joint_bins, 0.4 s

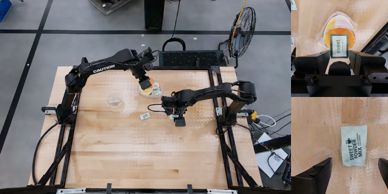R joints -6 99 57 -48 0 -8, 33 -182 34, 1 -1 -100, 100 2 1, 55. L joints 25 122 116 -64 0 1, 197 12 166, 13 -32 -94, 92 39 0, 37. Camera -302 6 1020, 41 0 -91, 1 -100 0

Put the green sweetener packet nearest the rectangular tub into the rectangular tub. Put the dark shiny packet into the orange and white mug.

128 129 126 132 128 127 178 128 131 115 143 128 128 105
